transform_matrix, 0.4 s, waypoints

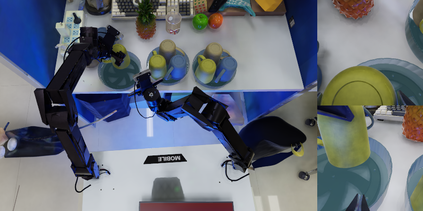R 406 94 55, 89 40 -20, 41 -91 -1, 0. L 511 177 112, 49 -46 -74, -67 -74 1, 76. Camera -35 27 925, 32 -2 -95, -7 -100 0
right matrix: 0.191 0.410 0.892 0.406 0.076 -0.912 0.403 0.094 0.979 -0.009 -0.205 0.055; gripper: 0.000
left matrix: 0.556 -0.671 0.491 0.511 -0.492 -0.741 -0.457 0.177 0.670 0.012 -0.742 0.112; gripper: 0.076

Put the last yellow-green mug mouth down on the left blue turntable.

right matrix: 0.208 0.418 0.884 0.403 0.106 -0.909 0.404 0.093 0.972 0.010 -0.233 0.046
left matrix: 0.564 -0.668 0.487 0.510 -0.490 -0.744 -0.454 0.178 0.665 0.017 -0.747 0.107; gripper: 0.064
